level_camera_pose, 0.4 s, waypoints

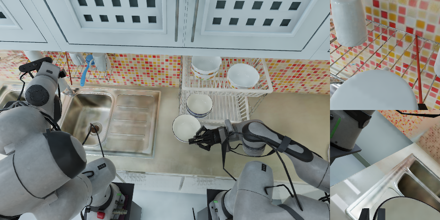R 118 921 377, -97 21 -13, -23 -61 76, 11. L -563 700 635, -38 54 75, 89 0 45, 80. Camera 1105, -1 85 52, 100 2 0
R530730344403521487477439576011 L359675409462554575589500545080

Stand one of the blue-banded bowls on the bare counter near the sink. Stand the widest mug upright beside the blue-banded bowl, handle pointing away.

R521745335406525476466447577000 L373679395465571561585497553039
